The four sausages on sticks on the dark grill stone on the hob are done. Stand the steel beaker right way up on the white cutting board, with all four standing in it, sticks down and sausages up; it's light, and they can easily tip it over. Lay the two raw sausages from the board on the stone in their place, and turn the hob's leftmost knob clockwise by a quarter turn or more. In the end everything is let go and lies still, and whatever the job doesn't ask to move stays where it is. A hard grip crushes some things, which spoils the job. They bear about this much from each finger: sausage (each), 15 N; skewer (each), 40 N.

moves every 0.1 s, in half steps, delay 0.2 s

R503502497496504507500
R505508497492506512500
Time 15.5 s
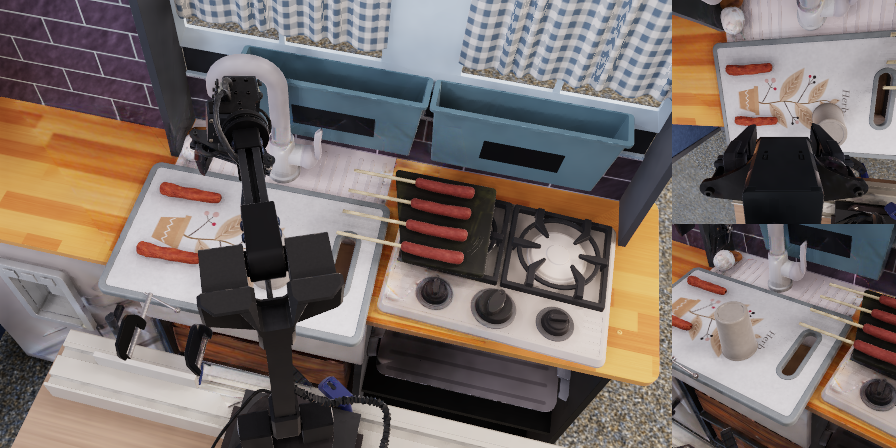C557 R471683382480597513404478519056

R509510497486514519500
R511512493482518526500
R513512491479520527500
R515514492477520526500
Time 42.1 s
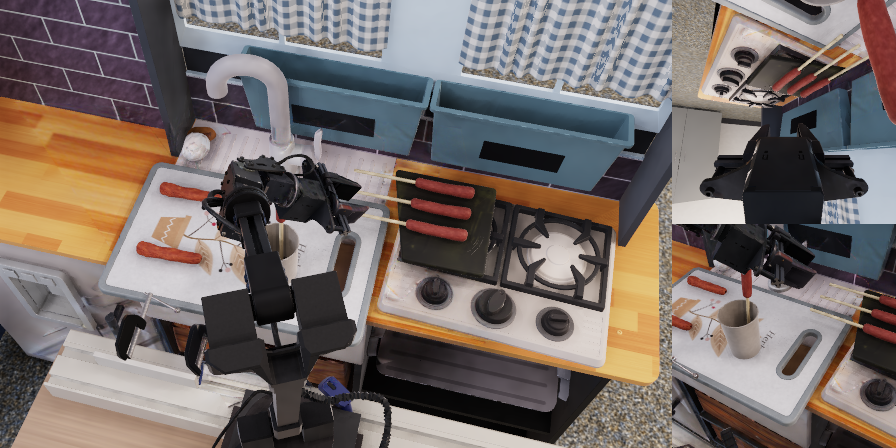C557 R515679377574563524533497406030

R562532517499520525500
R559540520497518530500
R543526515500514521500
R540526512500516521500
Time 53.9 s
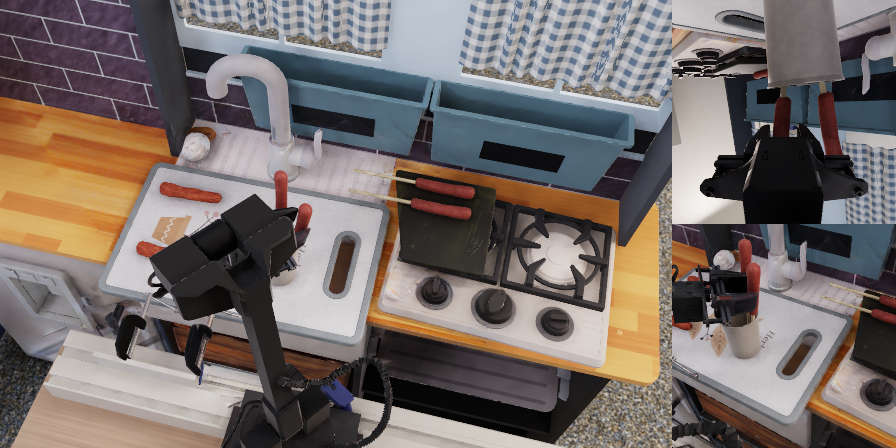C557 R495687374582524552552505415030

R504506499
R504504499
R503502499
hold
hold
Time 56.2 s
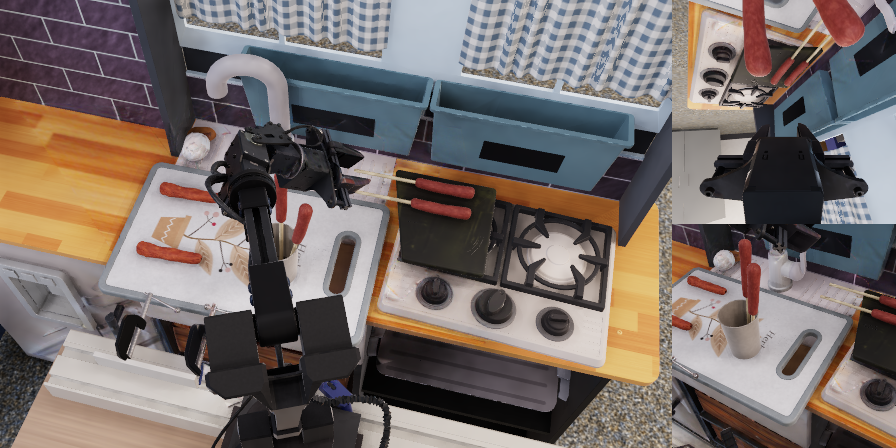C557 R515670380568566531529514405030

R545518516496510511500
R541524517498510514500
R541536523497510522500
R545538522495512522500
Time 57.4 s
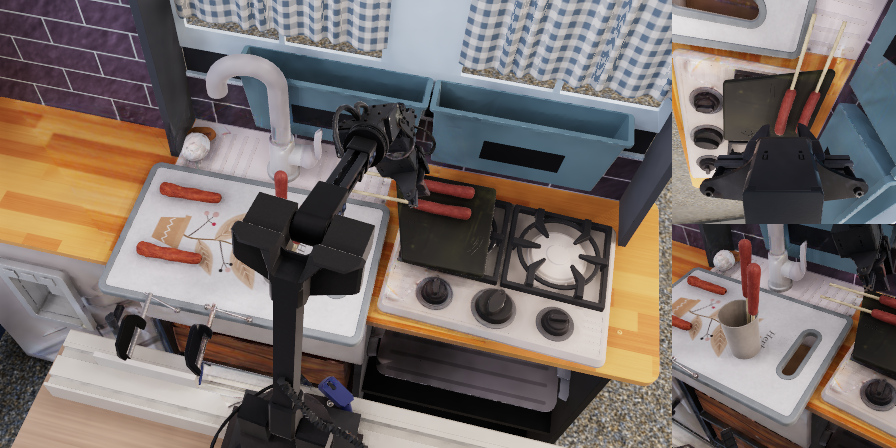C557 R538694392530594513502513401030

R522526509491514535500
R519522508491514535500
R517518505492516533500
R515516505495510524500
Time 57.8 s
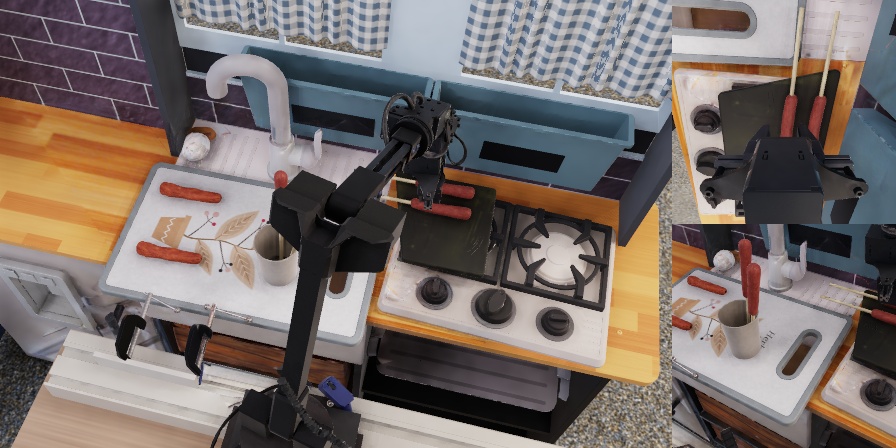C557 R542701393507600504488505401030

R515514507497506516500
R507506504497502510500
R505506504
R507506504
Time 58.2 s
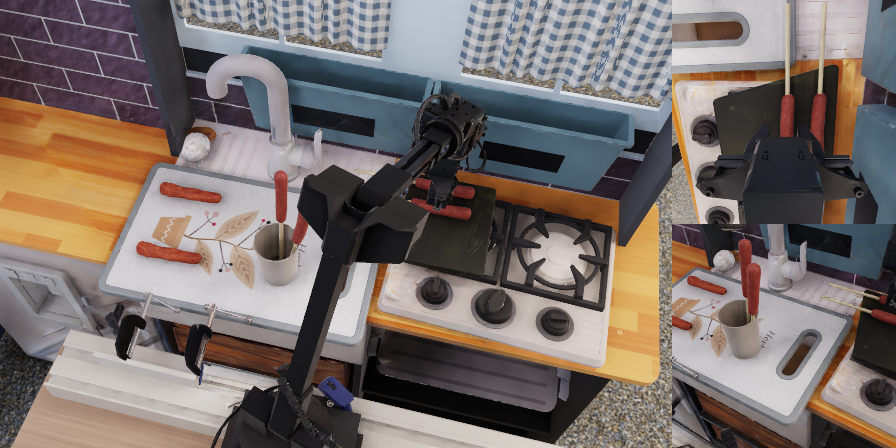C557 R545705394492600501480499402030

R505502504
R505500506
R506500506
R506502506
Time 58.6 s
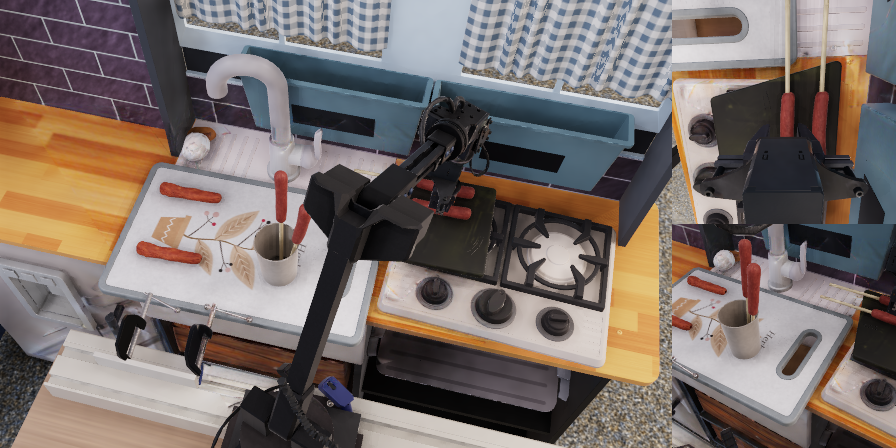C557 R546707394491600500480498402030

R506502506
R505498506
R503496505
R501494504
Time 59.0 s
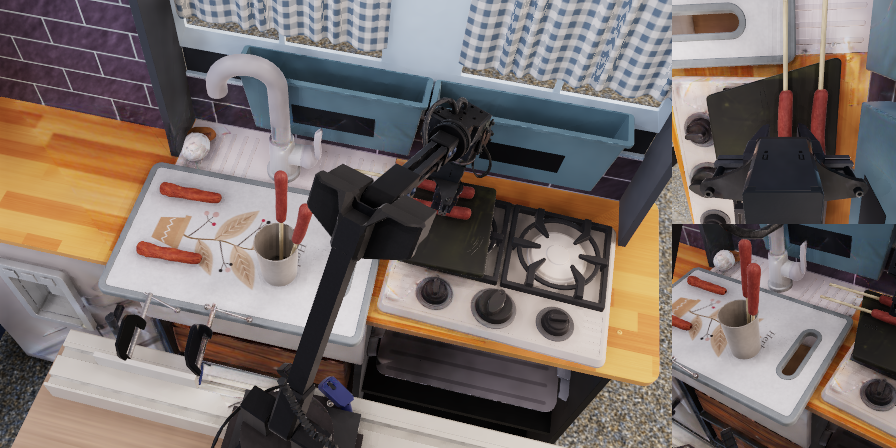C557 R547708394491600499480498402030

R501494504
R501494504
R501496504
R499498504
R499498502
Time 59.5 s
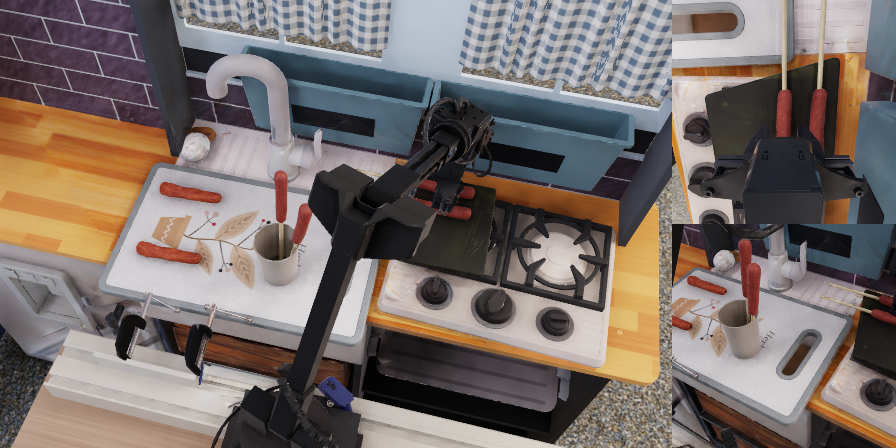C557 R547708395491600500480498402030

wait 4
R496512499
R490524499497498501500
R486534498
R484540499497496501500
R486534498
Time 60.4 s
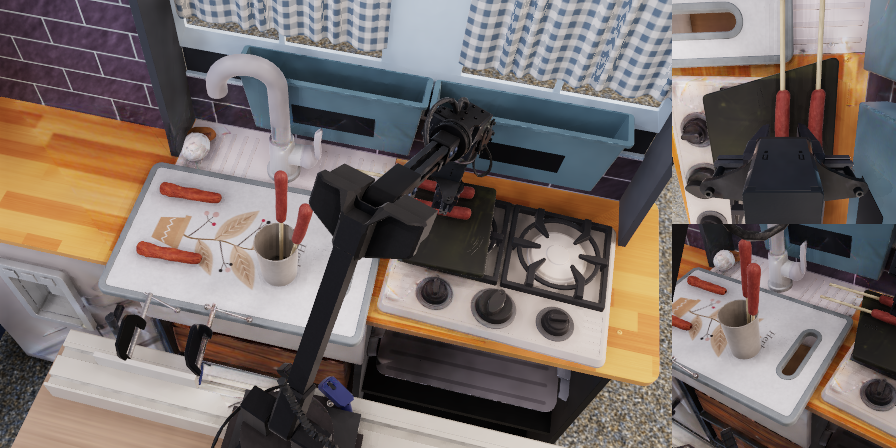C557 R547709395490600500480498402030

R490528497
R492518500498498499495
R492510500500498500495
R492508498500498500490
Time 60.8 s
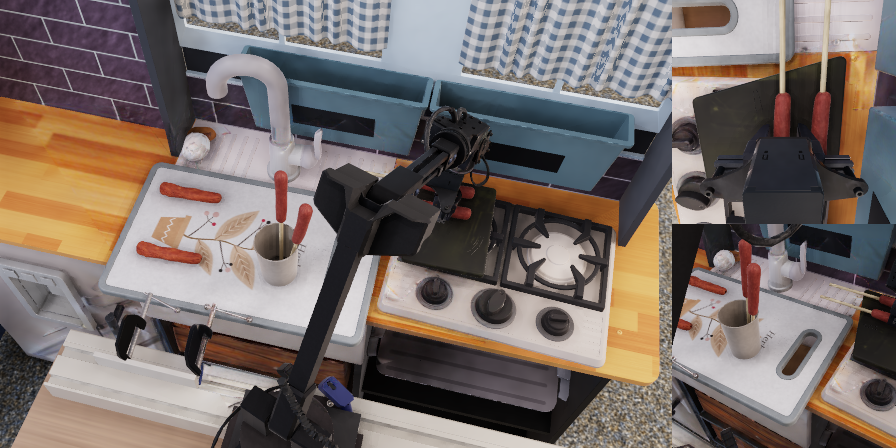C557 R547714395490600500480498402029

R492506500500498500490
R494504500500498500490
R494504500500500500491
R493504502500500500493
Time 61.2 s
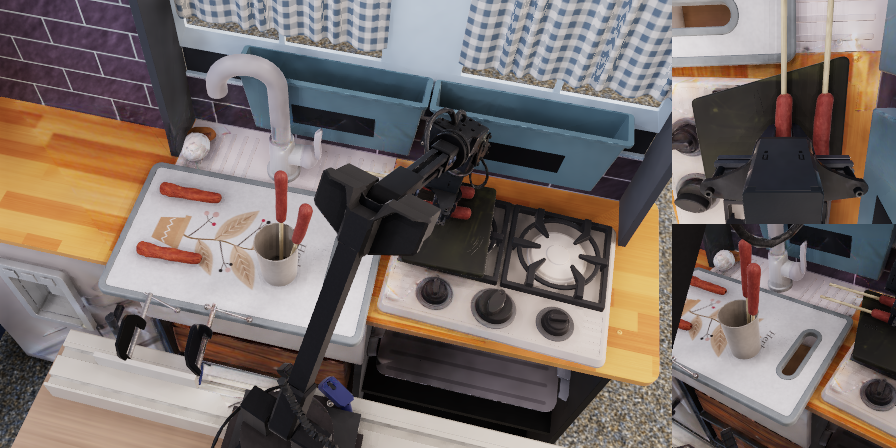C557 R547715395490600499481498402016

R494502500
R494502500
R496500501
R498502499497500501505
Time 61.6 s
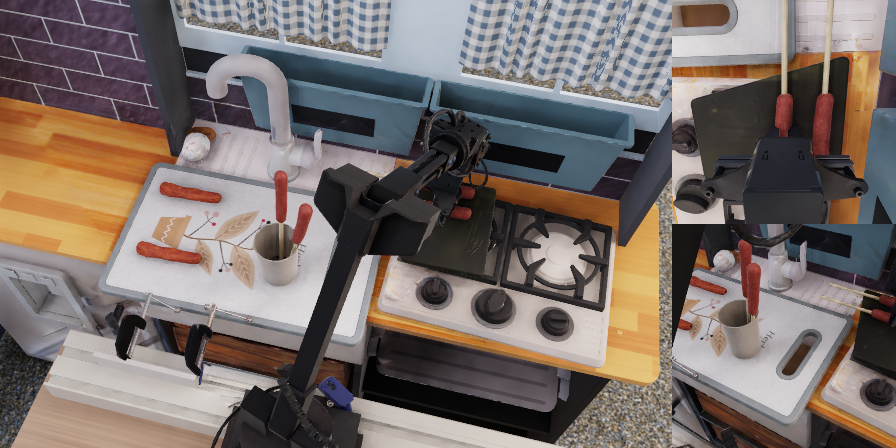C557 R547715395490600500481498402011

R497484501
R501468503501500498500
R501448504504496489500
R500438500501494482500
R493432502505490470500
R489442496507486464500
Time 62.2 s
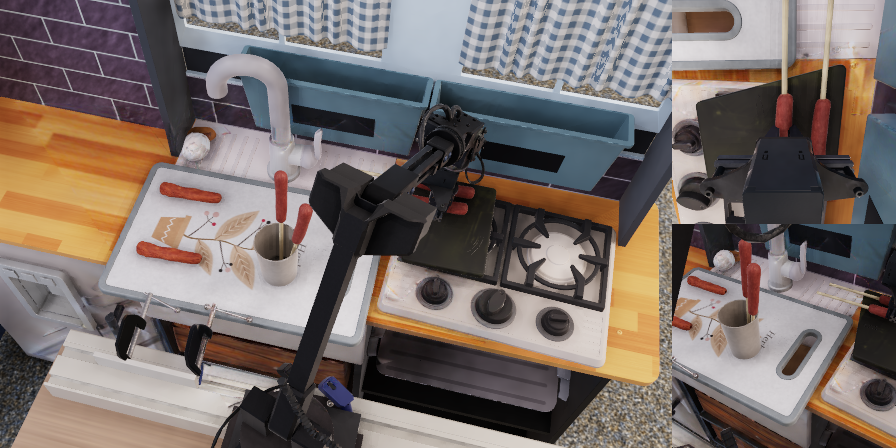C557 R545711396493600500483499401011

R484444497507484464500
R484442499509486463500
R481442500509486463500
R480444498507484464500
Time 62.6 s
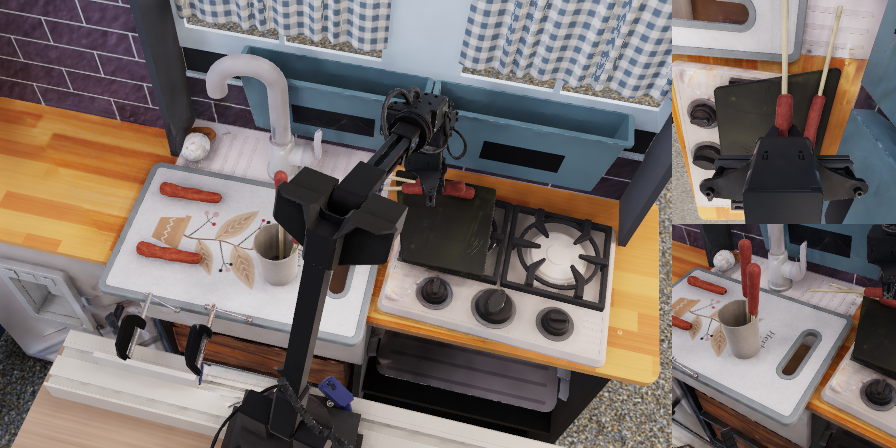C557 R542700395516599502493503400011

R479444500509484463500
R478444497509486463500
R474446496509484465500
R471446497509484463500
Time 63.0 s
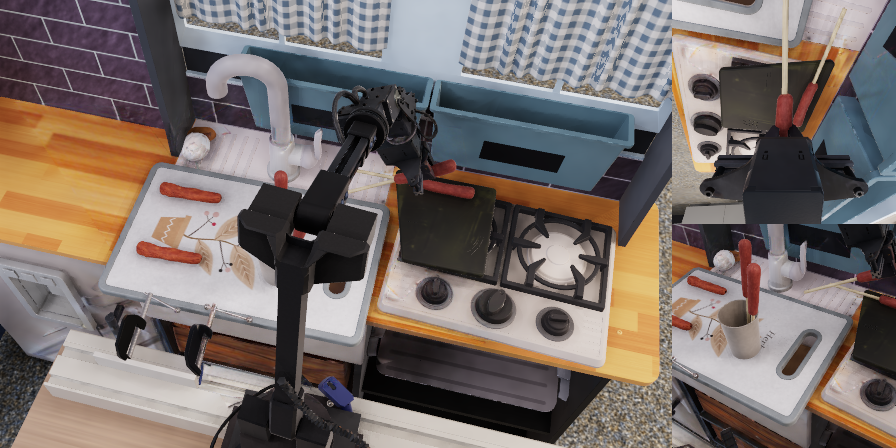C557 R538689394541591508505507400011

R468448496509484463500
R463450493509484465500
R461452490509484465500
R460456488507486464500
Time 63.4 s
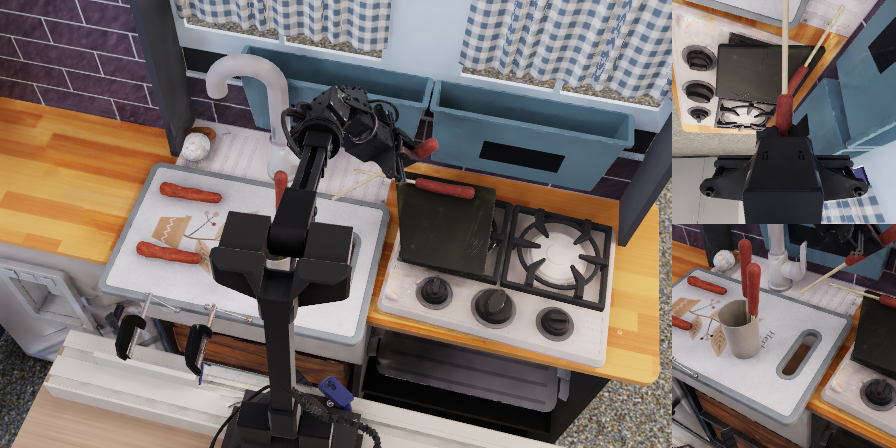C557 R531679394561577519519509402011

R459460485505486464500
R459460485507486464500
R457462485509486465500
R455462484507486463500
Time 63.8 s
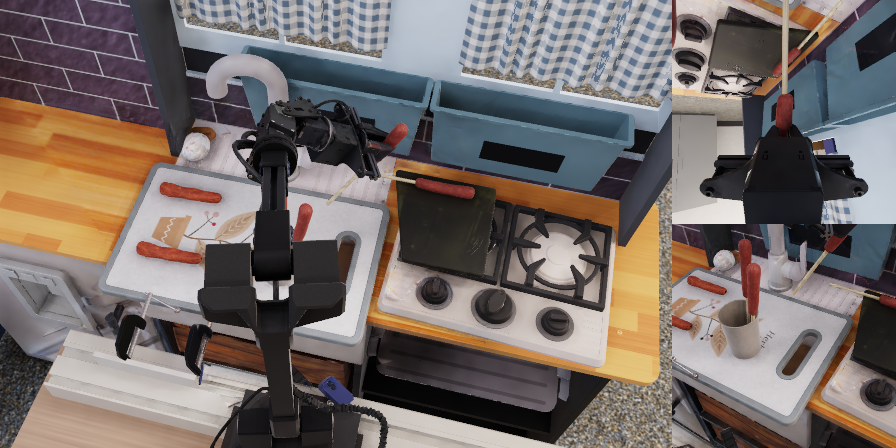C557 R522671392576558529532506405011

R454464486507484463500
R458470487508486469500
R474476490506492479500
R480480492505494483500
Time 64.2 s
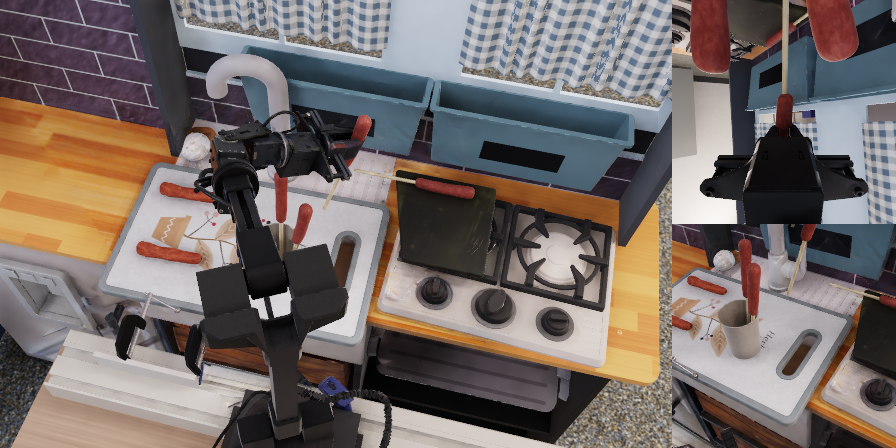C557 R512665389584537540543499410011

R480480492508496481500
R481480492507496483500
R485482493504496487500
R490484493505498489500
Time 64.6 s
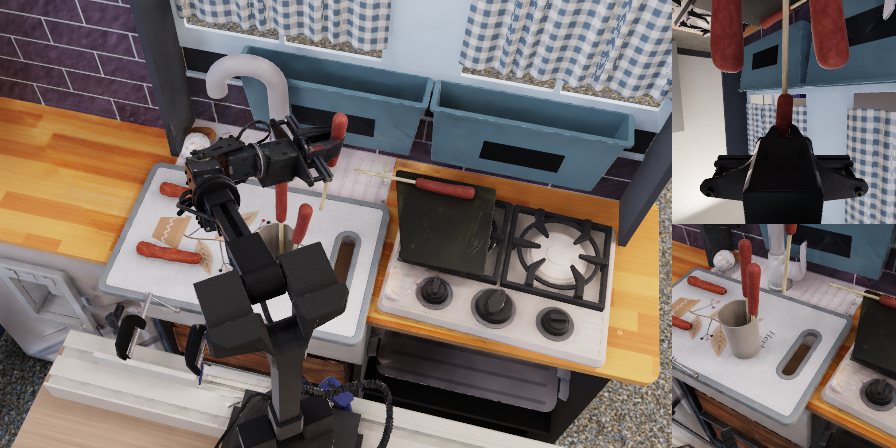C557 R506662387586525545548496412011

R491484495505498489500
R491484495505498489500
R492484493505498489500
R493486496505498491500
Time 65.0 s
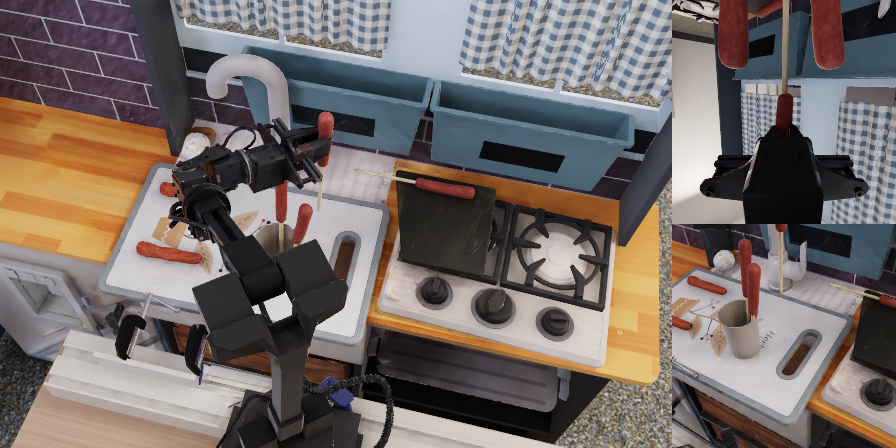C557 R503660386585518549551493414011

R499488497506502495500
R503490499505502497500
R505492497
R504492499
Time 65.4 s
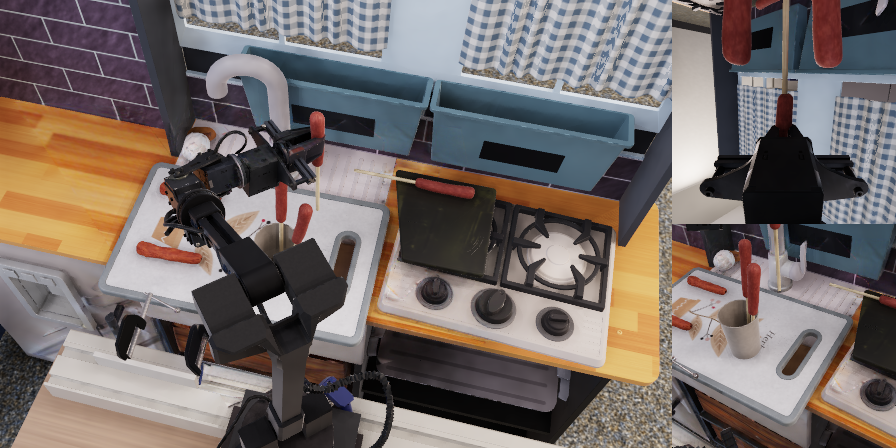C557 R501660386585515551552491415011

R504490499
R504490499504504499500
R504492499
R502494501
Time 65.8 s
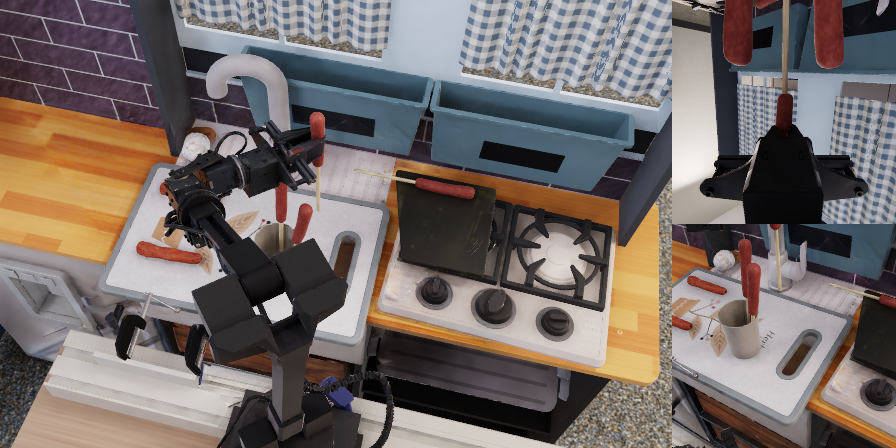C557 R501659385585514551552491415011

R502496501
hold
R490502491503500499500
R479506481
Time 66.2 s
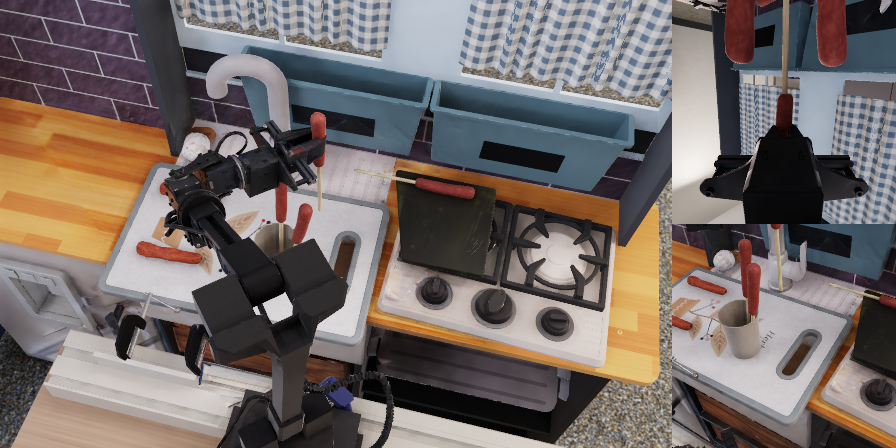C557 R501659385586513550551491415011

R459510469504498501500
R448516457504498499500
R447528456504498499500
R450538459505498497500
